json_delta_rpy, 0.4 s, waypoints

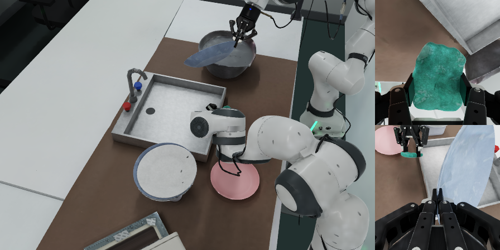R 439 -334 350, 25 65 -72, 97 -22 14, 4. L 415 -105 151, -13 -76 -63, 79 -46 40, 56. Camera 301 799 1192, 19 -60 -77, -96 -29 0

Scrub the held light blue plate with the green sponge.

{"right": {"position": {"x": -6.2, "y": -0.2, "z": 4.7}, "rotation": {"roll": -16.8, "pitch": -23.6, "yaw": 34.0}, "grip": 0.00}, "left": {"position": {"x": -32.7, "y": 64.2, "z": -26.0}, "rotation": {"roll": 15.1, "pitch": -2.4, "yaw": -1.3}, "grip": 0.19}}
